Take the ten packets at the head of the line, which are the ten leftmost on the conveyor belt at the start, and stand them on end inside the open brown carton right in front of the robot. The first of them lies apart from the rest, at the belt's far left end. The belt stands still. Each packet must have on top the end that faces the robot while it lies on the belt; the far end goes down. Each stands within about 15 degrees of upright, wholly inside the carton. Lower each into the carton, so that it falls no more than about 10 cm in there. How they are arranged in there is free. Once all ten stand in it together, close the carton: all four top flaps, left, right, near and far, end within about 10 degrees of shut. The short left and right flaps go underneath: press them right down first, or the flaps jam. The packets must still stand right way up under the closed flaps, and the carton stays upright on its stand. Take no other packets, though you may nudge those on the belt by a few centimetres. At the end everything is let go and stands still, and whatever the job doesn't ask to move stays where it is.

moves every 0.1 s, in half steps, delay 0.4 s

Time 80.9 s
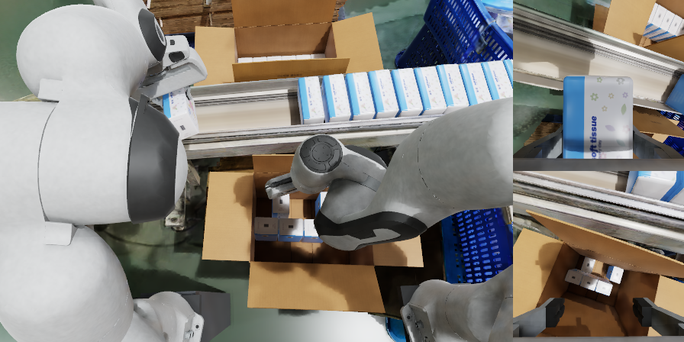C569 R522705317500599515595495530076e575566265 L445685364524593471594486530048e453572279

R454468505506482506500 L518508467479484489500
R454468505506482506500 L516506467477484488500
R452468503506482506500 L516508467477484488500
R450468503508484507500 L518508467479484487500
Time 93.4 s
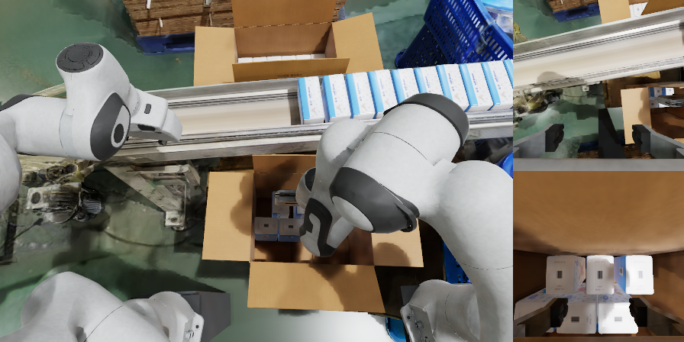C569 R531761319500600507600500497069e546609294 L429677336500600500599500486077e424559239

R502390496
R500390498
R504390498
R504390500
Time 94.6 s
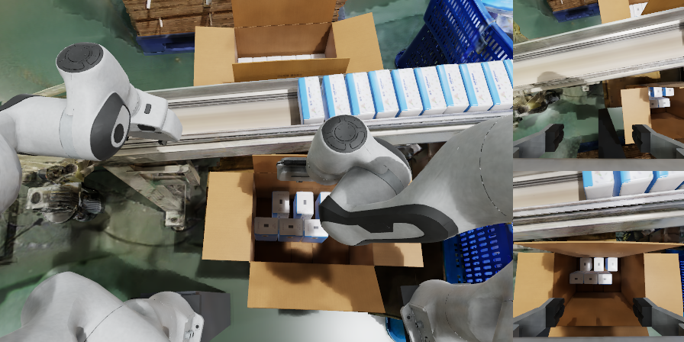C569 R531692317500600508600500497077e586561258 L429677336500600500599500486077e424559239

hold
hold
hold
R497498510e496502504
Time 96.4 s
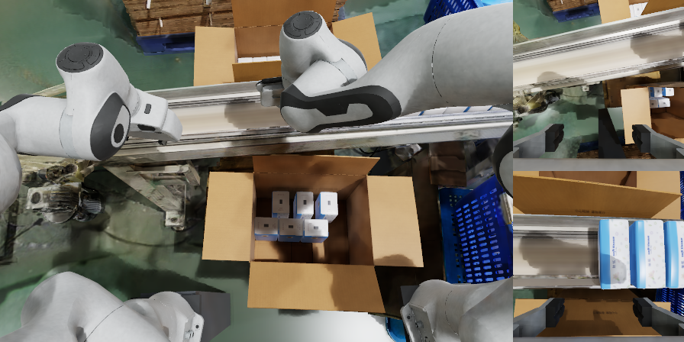C569 R523692368508600502600491505077e581576289 L429677336500600500599500486077e424559239

R496502498
hold
hold
hold
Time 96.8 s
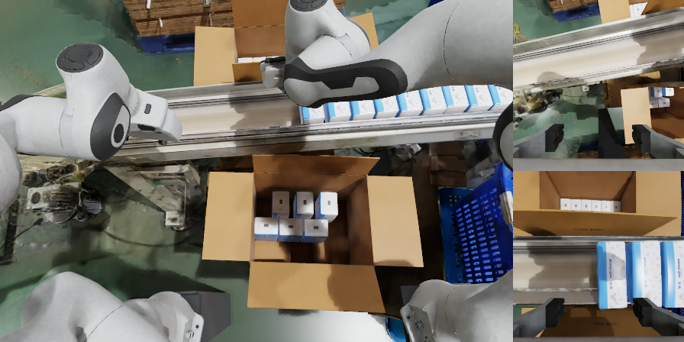C569 R523690376506600501600494504077e584579295 L429677336500600500599500486077e424559239

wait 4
R500518506
R501536514498498500500
R503548520
R503546522500496498500
R501540518
R501540518
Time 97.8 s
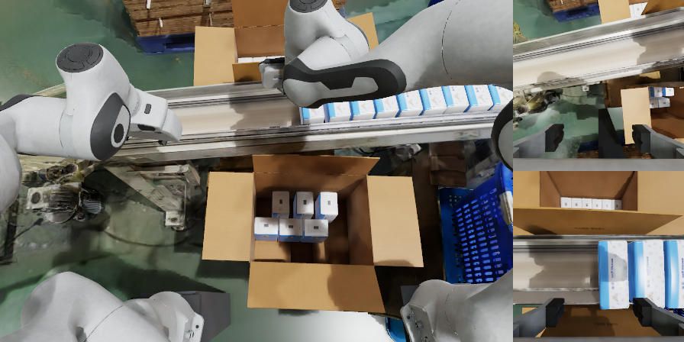C569 R523692376505600500600495504077e584581296 L429677336500600500599500486077e424559239

R503540514
R504536506
R492520499
R484512499
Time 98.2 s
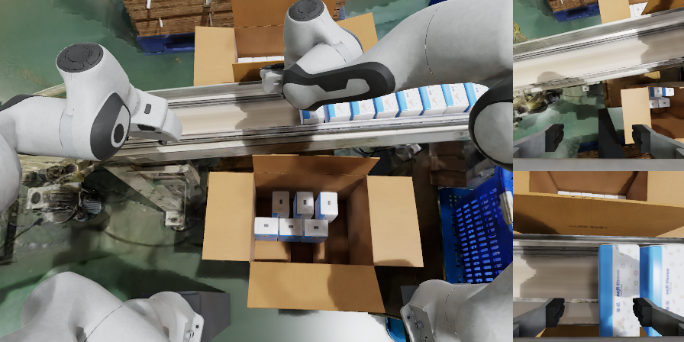C569 R523702380506600499600494506077e583587302 L429677336500600500599500486077e424559239

R474510498
R470512496
R480502497 L523496489502502500500
R490490497 L546492477504506498500
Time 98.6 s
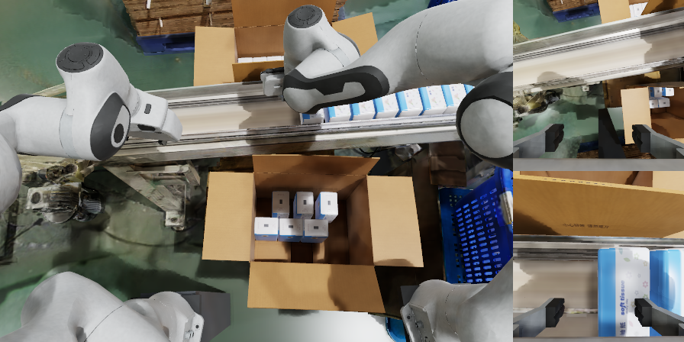C569 R523706381506600500600494506077e582590304 L429677336500600500599500486077e424559239

R516486501 L562488470504508498500
R534482506 L556488470506506498500
R538494507 L552488473506506498500
R526504504 L556488472506506498500
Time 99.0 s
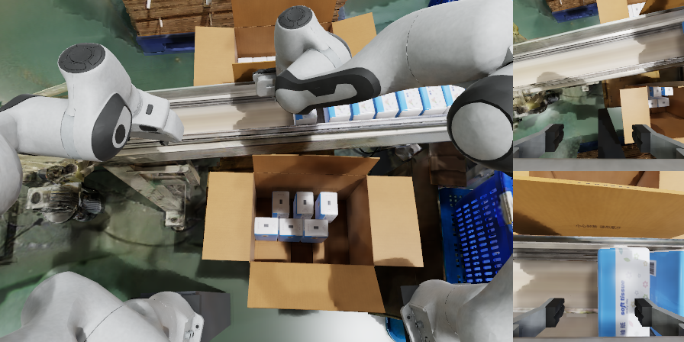C569 R519706381506600500600494506077e580591305 L432677335500600500599500485077e423559238

R508524499 L554490472504506498500
R504538498 L554490474504506498500
R504540500 L554490474504506498500
R502532502 L556488472506506498500
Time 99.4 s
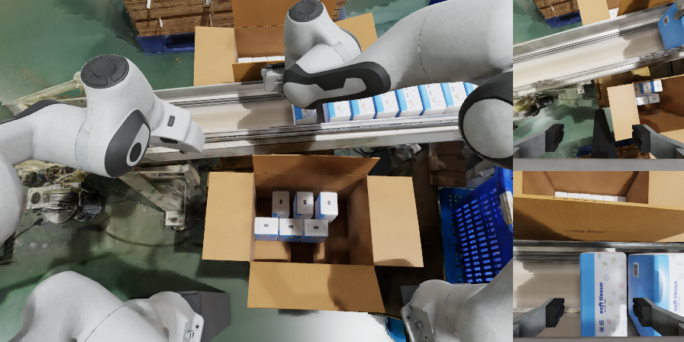C569 R525705383506600499600494506077e582590304 L445674329503600504598498479077e420560230

R500510504502500498468 L556488472506506498500
R500502502502500498468 L556488472506506498500
R500500502500500500481 L554488474504506498500
L556488472504506496500
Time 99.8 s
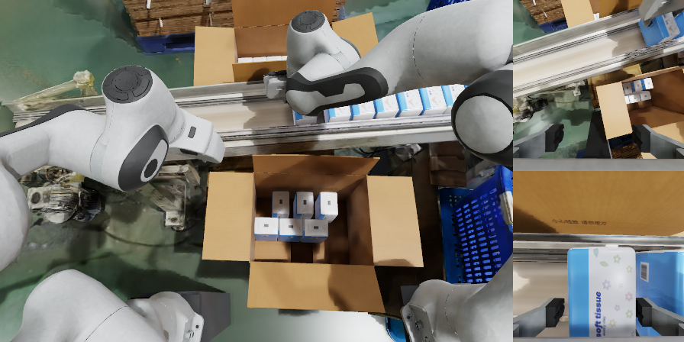C569 R525712382505600499600495506077e582592306 L457672324504600507596498474077e418561226

R502502500 L556490472504506496500
L556490472506506498500
R500476500 L554490474506506498500
R498452500 L556488474506506498500
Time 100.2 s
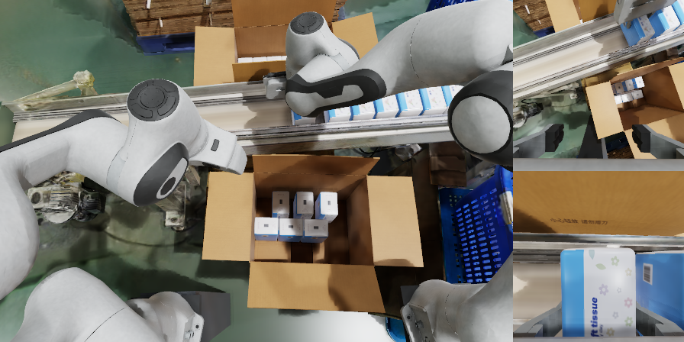C569 R525712383506600499600495506047e582593307 L469670318506599510595497469077e416562223

R496430498 L554488474504506496500
R498432494 L554488472504506498500
R500440494 L554490474504506498500
R502442496 L556488476506506498500
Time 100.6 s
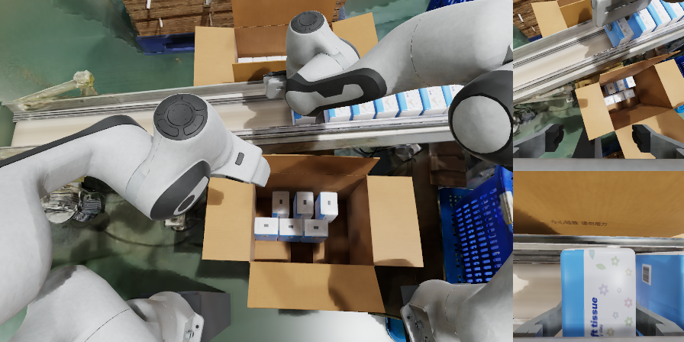C569 R525710383505600500600495506047e582592306 L479668314508599513593497464077e416562222

R509440491496502502500 L558490478506506496500
R517442483494504502500 L558492478506506496500
R530448476490506503500 L557492480504506498500
R534452472490506505500 L559490482504506498500
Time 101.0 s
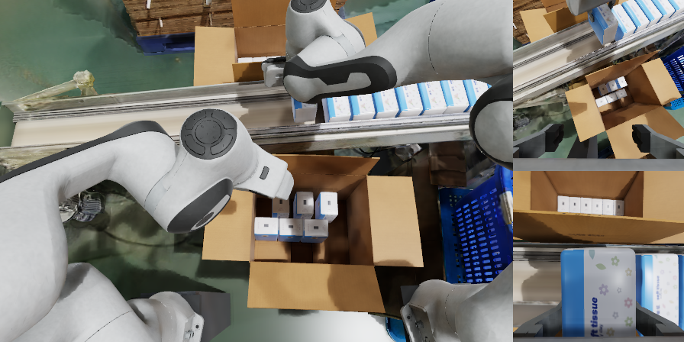C569 R525695383506600500600494506047e584585300 L492665307510598515591497459077e416562222

R536460468484510507500 L559490486504506498500
R540464467481514509500 L561490488504506498500
R543474463477514511500 L559492490504504498500
R547480461479512511500 L561492490506504498500
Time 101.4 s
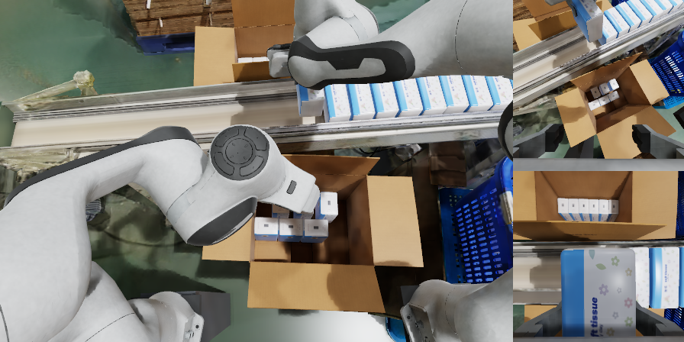C569 R528686380504600495600496503047e587579296 L502663303513598518589496454077e418561224

R547492459479512509500 L561492492506506498500
R547496461481514509500 L563492494506506498500e532494526
R547500461479514511500 L562492500504506498500
R547502461479514511500 L562494500504506498500
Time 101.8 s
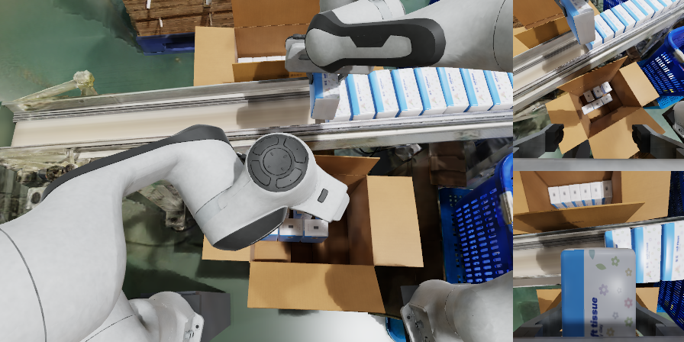C569 R537679373497598481600502493047e592574291 L515661301515597520587497450077e424559228

R547502461479514511500 L560494504504506496500
R545502461479514509500 L562492504506506496500
R547502461479514509500 L562494506506506498500
R547502463481514509500 L561494510506506498500
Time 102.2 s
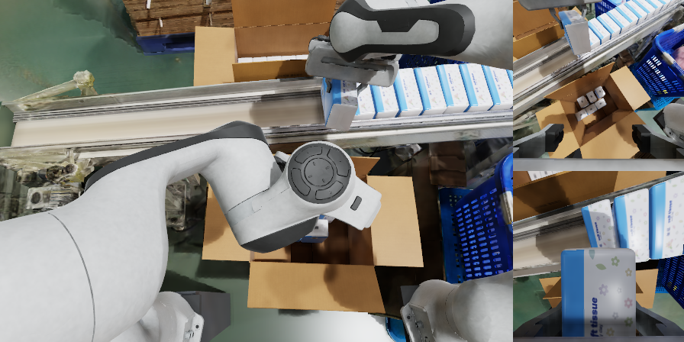C569 R547679365488594467598507482047e597571288 L528660300518596522584497446077e431558233

R547502461481514511500 L561494514506508498500
R547502461479514511500 L559494514506508498500
R549500463479514509500 L561494516504506498500
R549502463479514509500 L561494516504506498500
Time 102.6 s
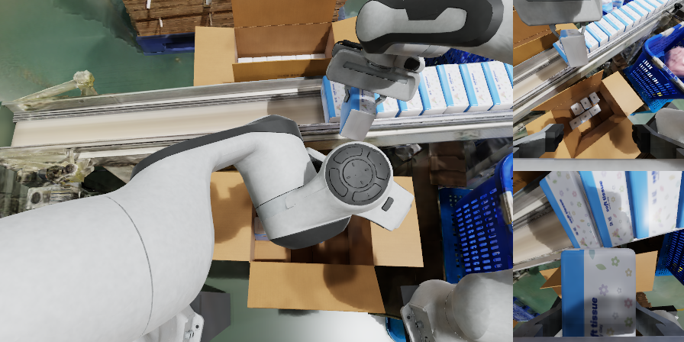C569 R557681358478587455595509471047e601570286 L541658300521595524581497442077e439558237

R547502461481514509500 L561496518506506498500
R545502463481514511500 L559496518506506496500
R547500463479514511500 L561494518504506496500
R547500463479514511500 L561496518504508498500
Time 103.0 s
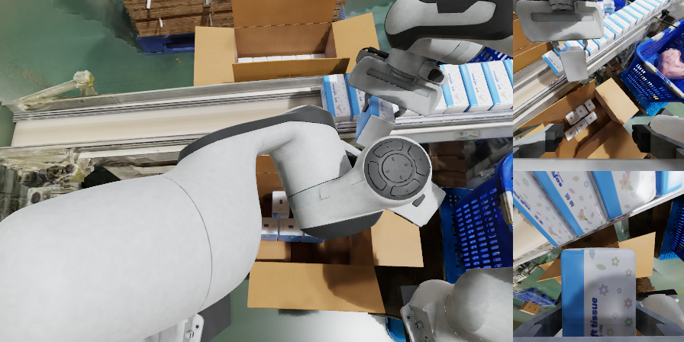C569 R568682349466576445590510458048e606569285 L555657304524594526578498437077e449559243

R546504465479514509500 L561494518506508498500
R544504465479514509500 L559494518506506498500
R544504465479514509500 L559496520504506498500
R546502465481514511500 L561502518504506498500
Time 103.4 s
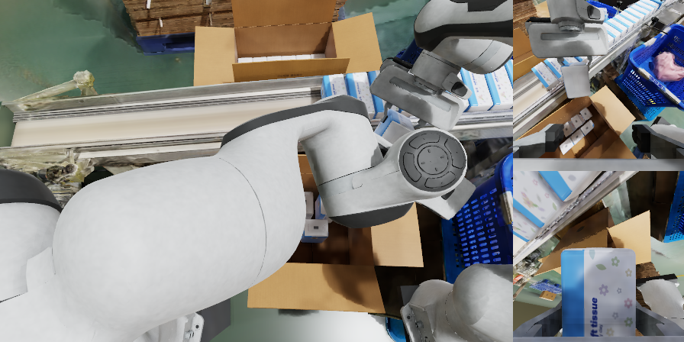C569 R577682343456566439585509449048e609570284 L566656307527592528575499433077e457561247

R527502480489508507500 L535502512
R523500484490508505500 L525510512
R519500481488508503500 L521514513
R530500476485510507500 L531520516502502500500
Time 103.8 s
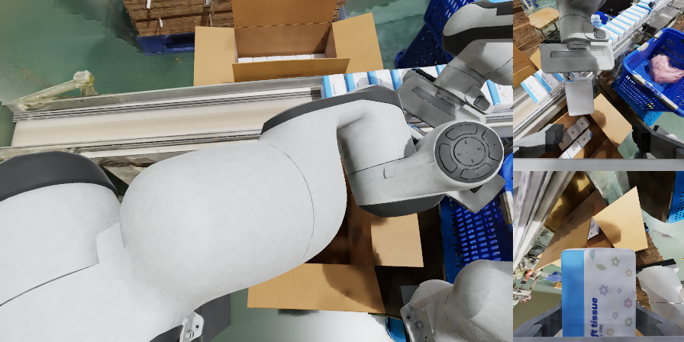C569 R588683334444552435578506438048e614571285 L580656311530591530571500429077e466565252

R521502487494506506500 L521514509
R511500493494502504500 L508508505
R507498492494502502500 L502510504
R515500489494504502500 L504516506
